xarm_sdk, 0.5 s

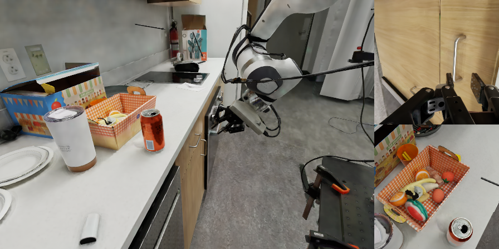R 574 -124 164, 67 11 -74, 71 21 67, 29. Camera 301 501 547, 49 -73 -47, -84 -54 -3
arm.set_servo_cartesian([573.9, -124.1, 164.4, 137.8, 3.8, 103.2])
arm.set_gripper_position(283)

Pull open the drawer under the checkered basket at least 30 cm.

arm.set_servo_cartesian([623.8, -110.2, 114.0, 138.0, 3.8, 103.3])
arm.set_gripper_position(284)
